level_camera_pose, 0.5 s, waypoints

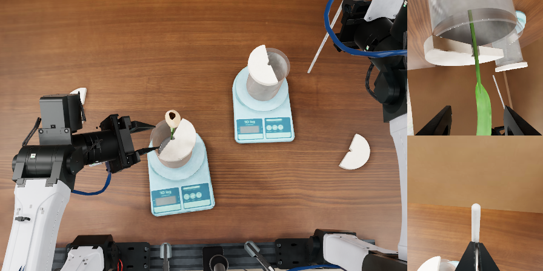R 260 513 407, -18 42 89, 98 6 16, 4. L -97 663 203, 78 53 32, -27 -17 95, 40. Camera 889, 1 95 30, 100 -1 0
R565628352482542589598506516004 L476666301578553532473483595040

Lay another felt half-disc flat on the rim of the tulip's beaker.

R544625350462527589591491541000 L447671302539562568504425566065
